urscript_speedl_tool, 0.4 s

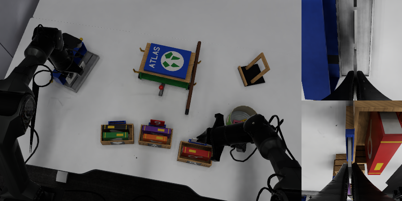R 164 857 220, -53 84 10, -18 0 -98, 2. L -292 865 465, 0 100 1, 89 1 -46, 2. Camera 944, 0 92 38, 100 0 0

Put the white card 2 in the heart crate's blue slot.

speedl(in_tool([-0.002, 0.000, -0.001, 0.00, -0.01, 0.01]), a=5) # right
rq_move(218) # right
speedl(in_tool([0.004, 0.022, -0.005, 0.01, 0.02, 0.09]), a=5) # left
rq_move(255) # left
